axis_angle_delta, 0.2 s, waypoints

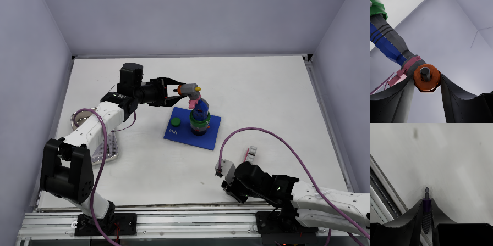R 105 -118 23, 30 56 -77, 87 -50 -2, 12. L 384 49 248, 46 -77 -44, 76 8 65, 38. Camera -155 47 969, 50 -1 -87, -1 -100 1

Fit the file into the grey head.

right position: 0.1 0.0 2.0; rotation: -0.92 -0.31 -0.23 1.0; gripper: 0.0
left position: 0.0 0.0 0.0; rotation: -0.56 0.37 -0.75 0.1; gripper: 0.0
